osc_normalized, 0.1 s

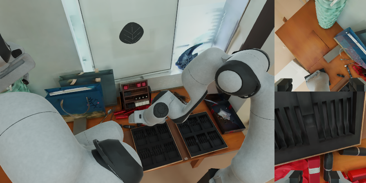R 285 121 54, 32 25 -91, -18 96 20, 33. L 102 562 507, 0 0 -100, 91 -41 0, 78. Camera -259 118 965, 65 5 -76, 8 -100 0

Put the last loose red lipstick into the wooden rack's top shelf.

[0.000, 0.000, 0.002, 0.000, 0.000, 0.000, 0.11, 0.000, 0.000, 0.000, 0.000, 0.000, 0.000, -1.00]
